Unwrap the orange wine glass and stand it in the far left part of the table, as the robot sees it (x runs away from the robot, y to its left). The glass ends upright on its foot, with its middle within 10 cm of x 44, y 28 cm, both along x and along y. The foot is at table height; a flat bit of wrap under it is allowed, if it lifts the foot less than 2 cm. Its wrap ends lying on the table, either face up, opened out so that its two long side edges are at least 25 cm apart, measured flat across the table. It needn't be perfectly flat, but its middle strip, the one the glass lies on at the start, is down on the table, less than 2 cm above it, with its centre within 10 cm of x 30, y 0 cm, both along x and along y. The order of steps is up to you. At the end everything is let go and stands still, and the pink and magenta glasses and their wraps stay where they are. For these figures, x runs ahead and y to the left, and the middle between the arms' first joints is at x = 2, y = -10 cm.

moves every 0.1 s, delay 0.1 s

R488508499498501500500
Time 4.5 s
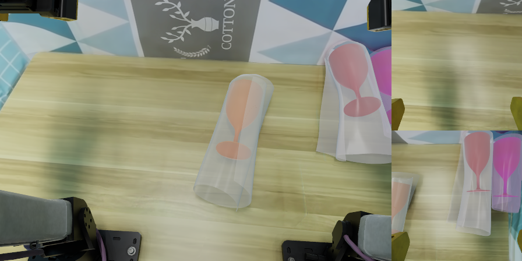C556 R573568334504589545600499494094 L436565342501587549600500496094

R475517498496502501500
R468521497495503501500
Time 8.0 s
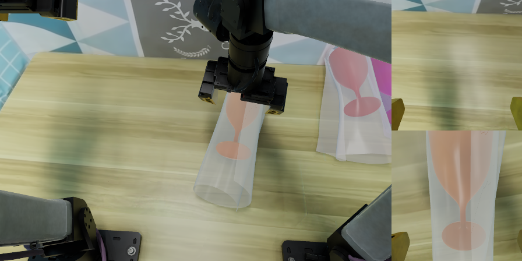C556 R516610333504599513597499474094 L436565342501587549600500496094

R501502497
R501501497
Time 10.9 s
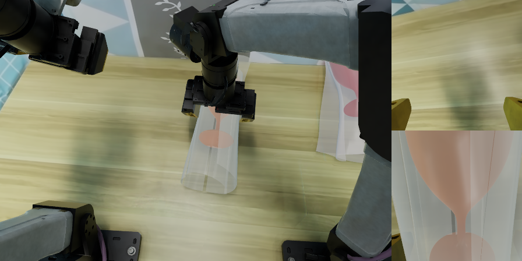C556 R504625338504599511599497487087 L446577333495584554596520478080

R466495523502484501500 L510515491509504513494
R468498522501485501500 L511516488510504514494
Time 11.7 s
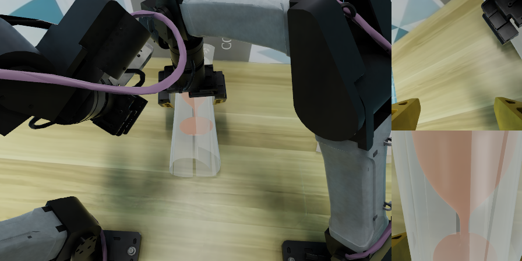C556 R492624346504599511600496506084 L463591321491573567579547460063

R488510509501496502511 L508515481511498514494
R489508508502496502507 L508516482510499514494
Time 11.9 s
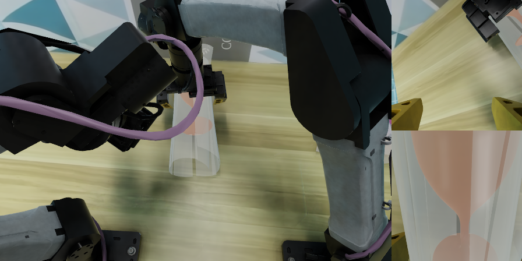C556 R491627346504600509600496507094 L466593318489570570575552459059

R491489507503497503500 L507517482510499515494
R492472508505497503500 L507514482512500514494
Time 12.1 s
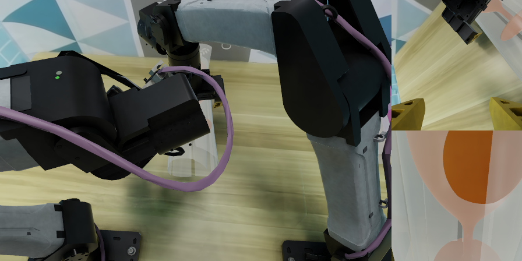C556 R491628346504600509600495507094 L471598315485568572568559458055

R493466508505498503500 L507511484512501512494
R494459507506498503500 L509512484512502512494
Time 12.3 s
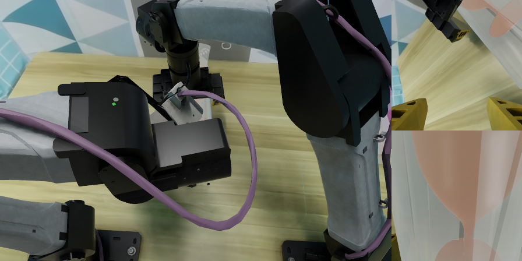C556 R490625347502599510600497508094 L475602310484564575562566456051

R498456504505498502500 L510512484512503513494
R500458503505498502500 L509510486511503513494
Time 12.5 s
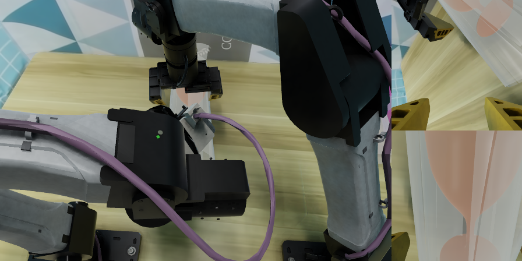C556 R489622348502599511600497508094 L478605307483561578557570458047

R515463502505498502495 L509513488511505514494
R531471500505499502495 L510515491512507515494
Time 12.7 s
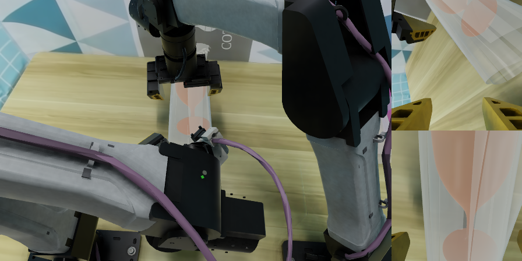C556 R489618348501599511600498508092 L481608304481557580551575458042

R530476499505498501494 L506510495511506513494
R536481504505499502494 L507513499511508514494
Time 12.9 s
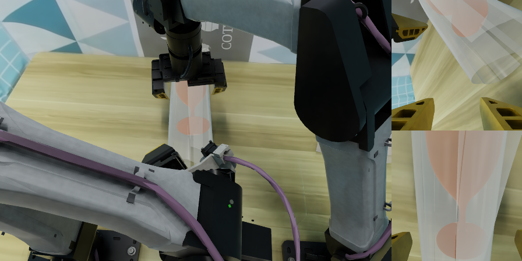C556 R495616345503599511600497508088 L484613302481552583543581459038

R537485507505498502494 L508516502511509514494
R530489506505498502494 L507512502510509513494
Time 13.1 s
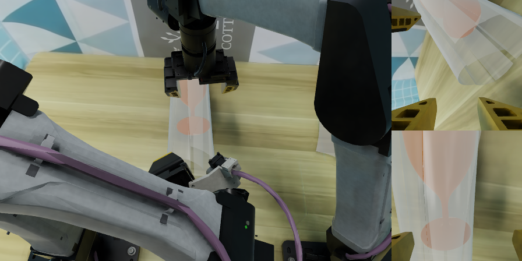C556 R501615345503599511600496508084 L485616302480549585538584461034

R528488509505498503494 L507513502509510514494
R523488510506497504494 L508510502509510513494
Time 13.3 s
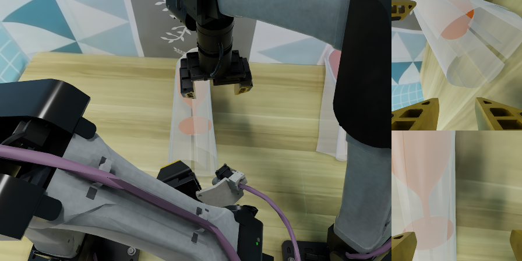C556 R506615345504599510600496507079 L487619301481546587532587462030

R523489510506496503494 L507511503509510515494
R519489510506497503494 L505508503508509514494
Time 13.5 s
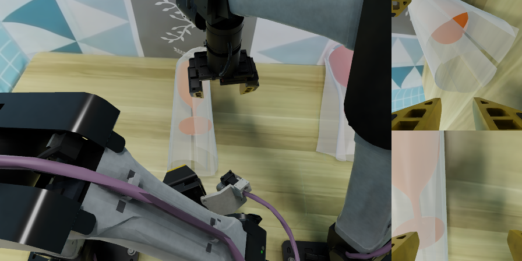C556 R511616345504599510600496507075 L489622301482542589526589463026

R509488509506497503494 L504505503507508512494
R501488508506497504494 L504503502507508512494
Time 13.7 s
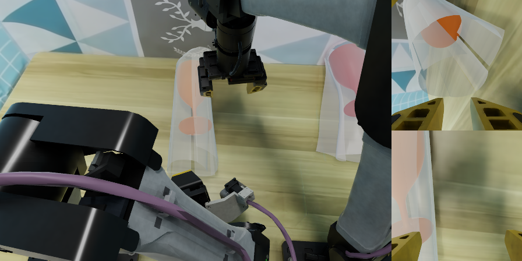C556 R513616346504599510600496507070 L490625301483540590522591464021

R499488507505497504495 L503503502506508512494
R499487506505498503500 L503502502506507511494
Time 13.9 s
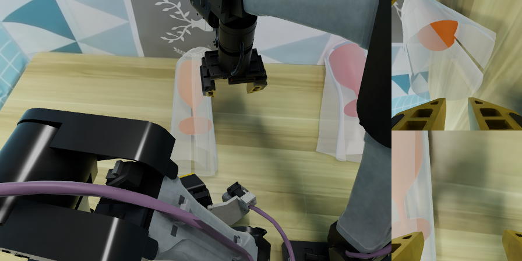C556 R513616346503599510600496508067 L490627301484538591518592465017

R500487506505498503500 L503500502506507510494
R500487506505499503500 L503500502506506511495
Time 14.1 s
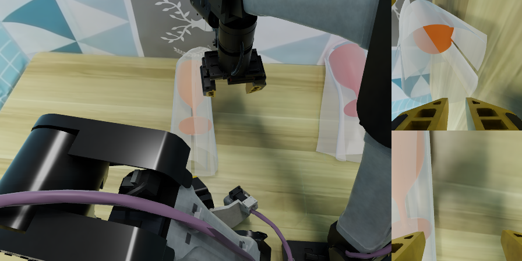C556 R513615346503599511600496509066 L491628301485537592516593465013

R500488506505499503500 L503500502506506511495
R500492505503499502500 L503499502505506510495
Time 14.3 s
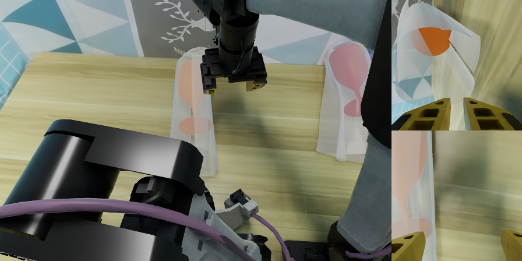C556 R513613347501599513600498509066 L491629301485535592512593466009

R499497503 L503496501505505508495
R499500502 L502493501504504507495
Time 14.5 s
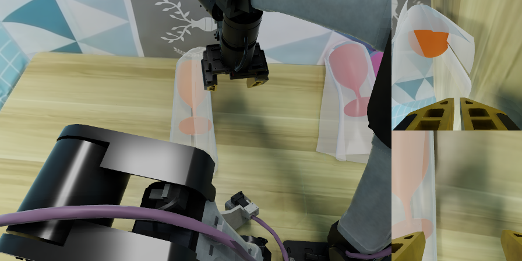C556 R513612347500599515599498510066 L492630301486534593510594467001

L501492502504504506500
L500492502504503506500
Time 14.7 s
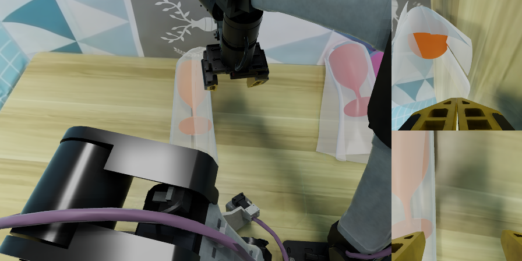C556 R513612347500599515599498510066 L492630301487534593510594467000

L499492502504503506500
L498493502503502506507
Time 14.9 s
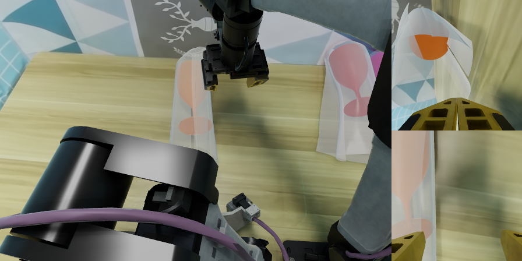C556 R513612347500599515599498510066 L493630301487533593509594468000

L498494501503502505500
L498495501502501504500
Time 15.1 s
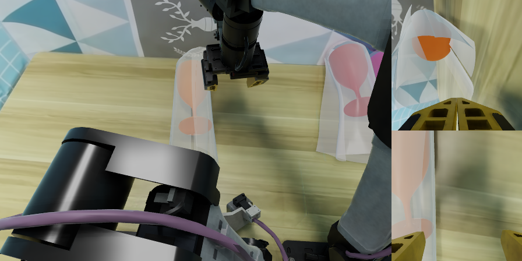C556 R513612348500599515599498510066 L492629301488532594507595469000

L499497500
hold
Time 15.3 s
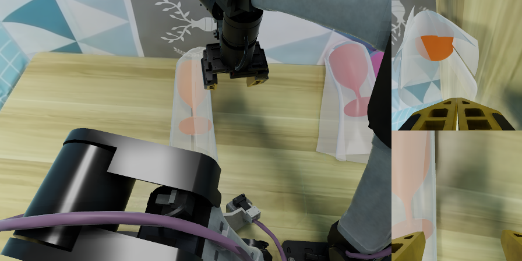C556 R513612348500599515599498510066 L492628301488530595504595470000

R500502500
R500502500
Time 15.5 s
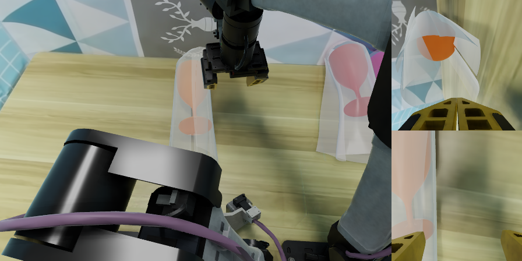C556 R513612348500599515599498510066 L492628301488530595503595470000

R500502500
R500502500500501500460 L503503507499501499490
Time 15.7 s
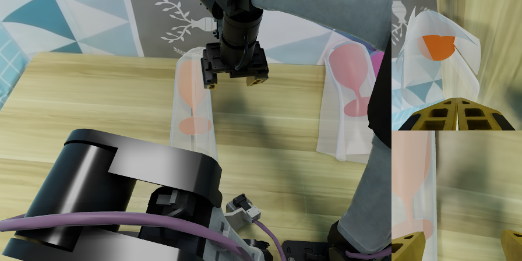C556 R513612348500599515599498510066 L492628301488530595503595470000

R500502499500501500460 L506506515499502499500
R500502499500500500460 L506506522
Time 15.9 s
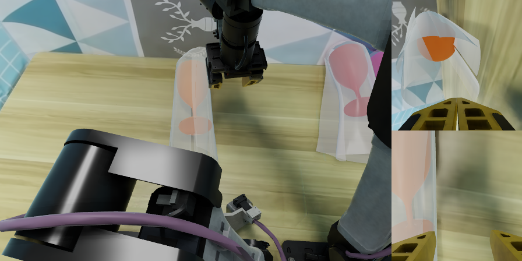C556 R513612348500599515599499510027 L493629302488530595502595470000

R500502499499500500474 L503504527
R500502499499500499485 L504501527500502497500
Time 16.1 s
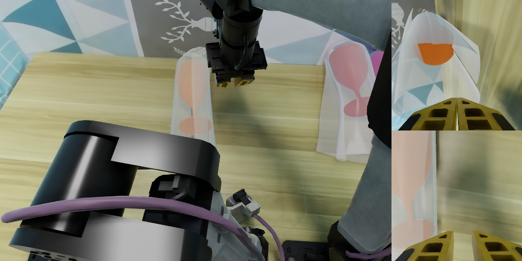C556 R513612348500599516599499510000 L492630307487530594500595470000

R500502499 L506500526500503496500
R501501499 L507500523500503496500
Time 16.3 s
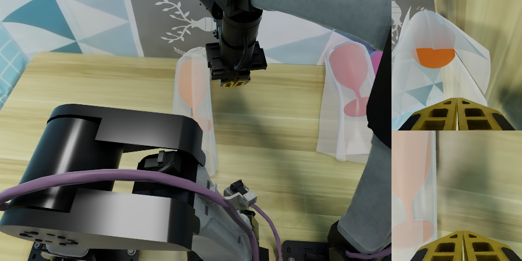C556 R513612348500599515599498510000 L491630311487531594500595469000

L507499521500503496500
L509498513501503496514
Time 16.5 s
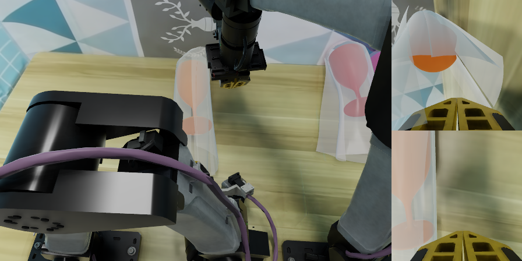C556 R513613348500599515599498510000 L491631314487531594500595468000

L510497508501503496513
L509496504501502495523
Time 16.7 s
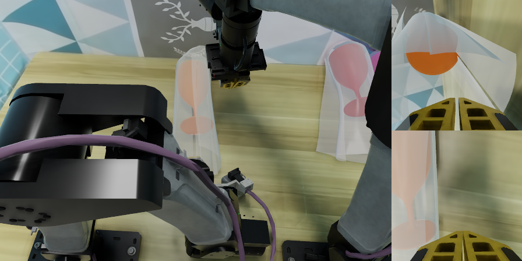C556 R513613348500599515599498510000 L492631315488531594499595469012

L506495503501501495514
L504492503501500495520
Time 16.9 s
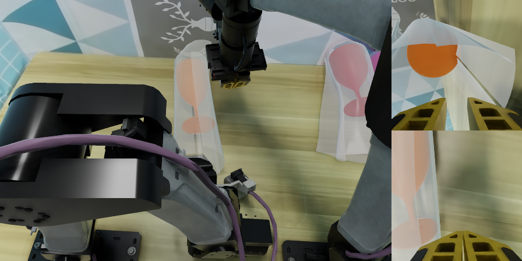C556 R513613348500599515599498510000 L493630315489531594499595469025

L503490503501500495514
L503489503501500495520
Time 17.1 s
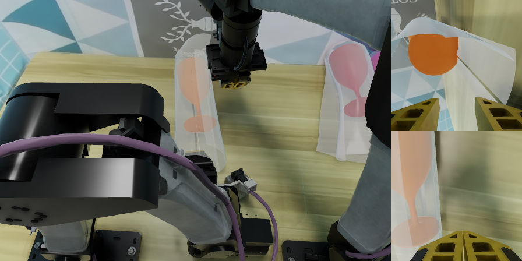C556 R513613348501599514599498510000 L493630315490531595499595469038

L502487503501499495513
L501488502500499493515
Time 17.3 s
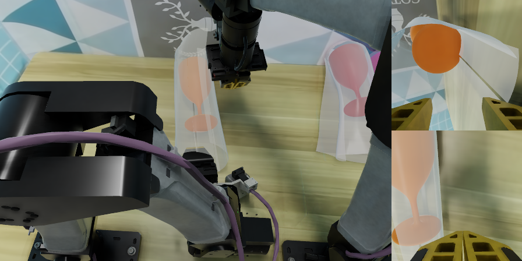C556 R513613348501599514599498510000 L493628315490531595500595469050

L500489502500499491509
L499491502501499484506
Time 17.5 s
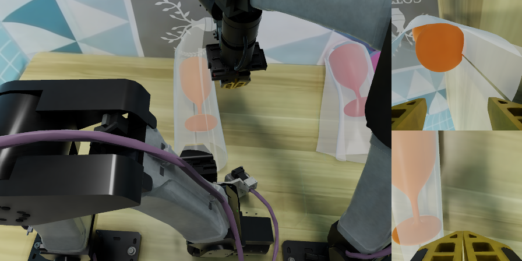C556 R513612348500599514599498510000 L493627315491531595501595469058

L495494502501499479500
L493497502501499475500
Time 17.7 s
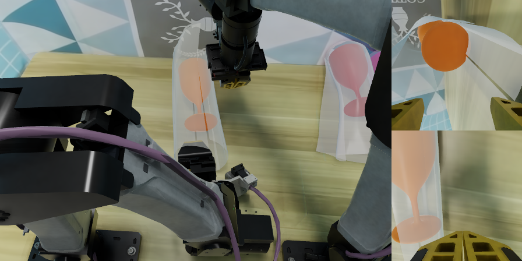C556 R513612348500599514599498510000 L492626315492531595506595469059

L497497502501499470500
L500497502501499468500
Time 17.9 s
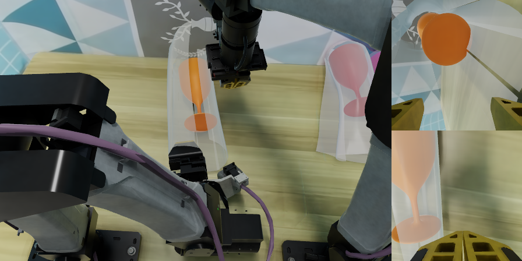C556 R513612348500599514599498510000 L489626315495531595515594470059

L501497502501499467500
L504497502501499474500
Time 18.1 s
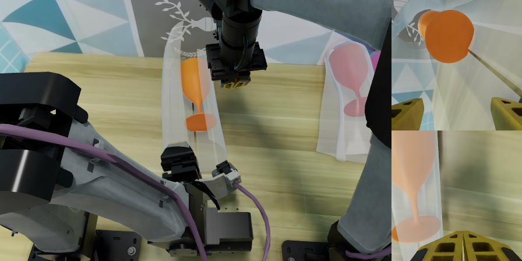C556 R513612348500599514599498510000 L488626315499532595526592470059

L507496502501499481500
L509496502500499486500
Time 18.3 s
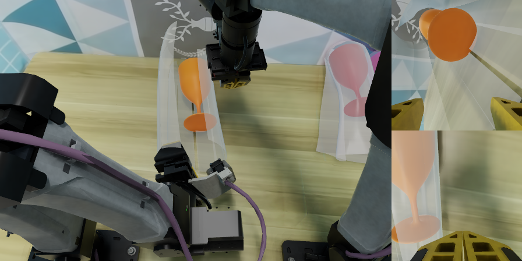C556 R513612348500599514599498510000 L488626315501531595533589470059

L506497502500500489500
L505497502500499491500
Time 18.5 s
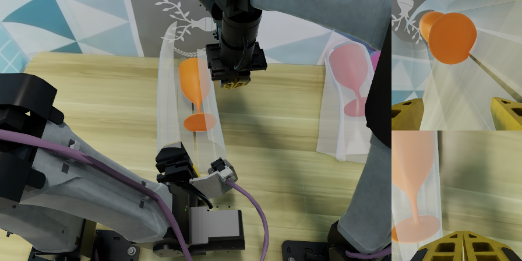C556 R513612348500599514599498510000 L488626315502531595535589470059

L504497502500499492500
L504497502500499494500
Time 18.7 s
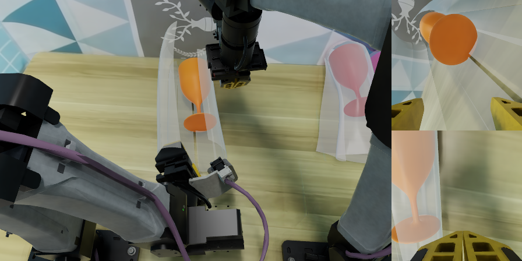C556 R513612348500599514599498510000 L489626315503531595537588470059

L503498502500500495500
L502499501500500497500
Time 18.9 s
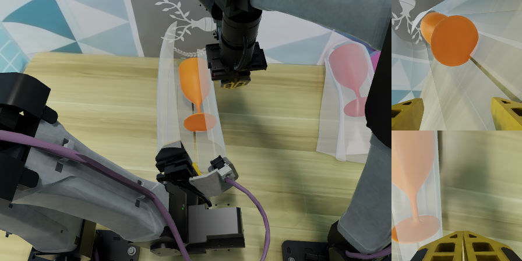C556 R513612348500599514599498510000 L489625316503531595540587470059

hold
hold
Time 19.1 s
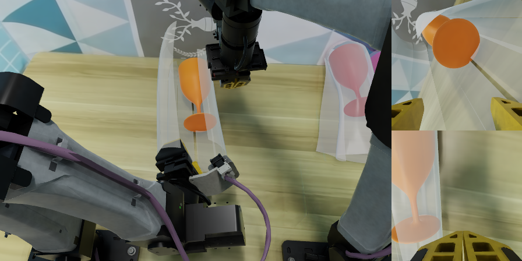C556 R513612348500599514599498510000 L489625316504531595542586470059

hold
hold
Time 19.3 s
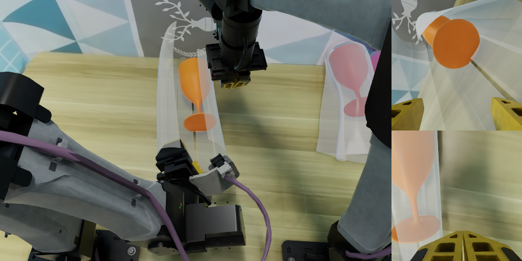C556 R513612348500599514599498510000 L489625316504531595542586470059

R485499499501501501500
R470498499502501501500
R466499499503502500500
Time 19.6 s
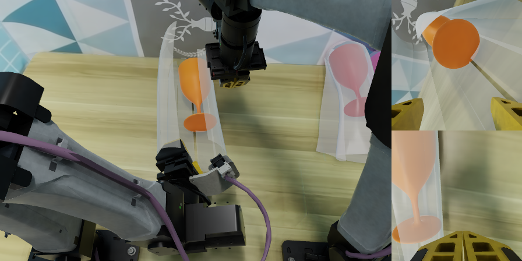C556 R510611348499599516600499510000 L489625316504531595542586470059

R463502498
R465505498501504498500
